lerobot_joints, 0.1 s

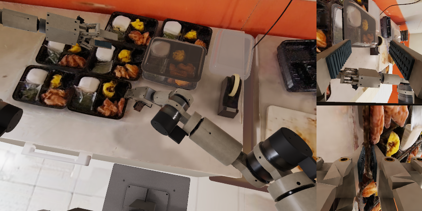R joints -25 112 24 -48 -123 -54 67, 475 113 49, 22 65 -73, 2 75 67, 9. L joints -146 -84 115 -82 -67 79 -48, 572 162 251, 26 -84 -48, -5 -51 86, 54. Camera 192 -61 764, 35 7 -94, 17 -98 -1
{"right_j1.pos": -25.0, "right_j2.pos": 112.0, "right_j3.pos": 23.7, "right_j4.pos": -48.4, "right_j5.pos": -123.0, "right_j6.pos": -54.3, "right_j7.pos": 67.2, "right_grip.pos": 12, "left_j1.pos": -146.2, "left_j2.pos": -83.9, "left_j3.pos": 114.8, "left_j4.pos": -82.1, "left_j5.pos": -67.5, "left_j6.pos": 79.0, "left_j7.pos": -47.9, "left_grip.pos": 71}

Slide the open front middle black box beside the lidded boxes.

{"right_j1.pos": -25.8, "right_j2.pos": 108.7, "right_j3.pos": 22.4, "right_j4.pos": -54.6, "right_j5.pos": -123.6, "right_j6.pos": -55.5, "right_j7.pos": 70.4, "right_grip.pos": 7, "left_j1.pos": -146.2, "left_j2.pos": -83.9, "left_j3.pos": 114.8, "left_j4.pos": -82.1, "left_j5.pos": -67.5, "left_j6.pos": 79.0, "left_j7.pos": -47.9, "left_grip.pos": 73}
